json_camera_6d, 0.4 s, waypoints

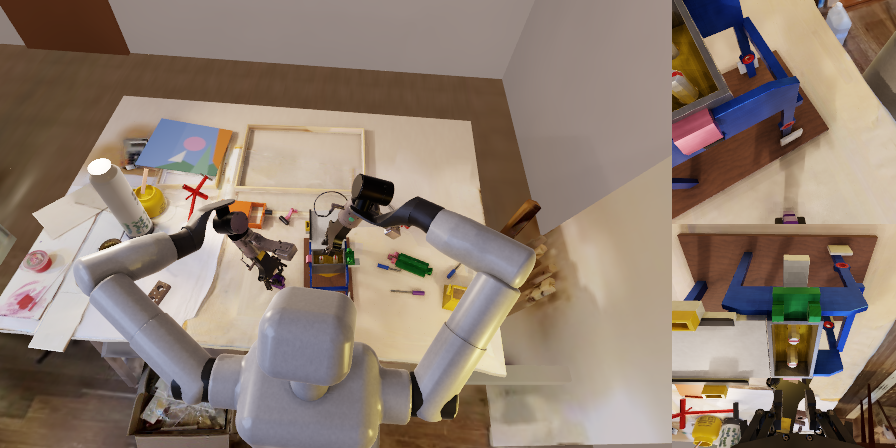R -25 59 1098, -41 53 74, 5 82 -57, 21. L -168 166 1217, 42 68 60, -42 74 -53, 14. Camera 1152, 3 -57 -82
{"right": {"position": [-0.025, 0.059, 1.098], "rotation": [0.911, 0.198, 0.362, 0.046, 0.822, -0.567], "gripper": 0.021}, "left": {"position": [-0.168, 0.166, 1.217], "rotation": [0.801, 0.030, -0.598, -0.422, 0.736, -0.529], "gripper": 0.014}}

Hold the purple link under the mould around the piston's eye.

{"right": {"position": [-0.024, 0.060, 1.098], "rotation": [0.911, 0.199, 0.362, 0.046, 0.822, -0.567], "gripper": 0.022}, "left": {"position": [-0.168, 0.166, 1.219], "rotation": [0.801, 0.027, -0.598, -0.421, 0.736, -0.530], "gripper": 0.034}}
